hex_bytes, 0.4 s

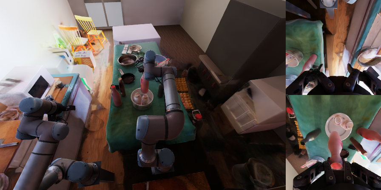R 19 692 830, -11 86 49, -98 0 -21, 43. L -546 711 427, -6 89 45, -99 1 -17, 88. Camera 1110, 0 78 62, 100 0 0

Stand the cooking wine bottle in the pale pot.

8047F7802801808805F8D800800800800800800000
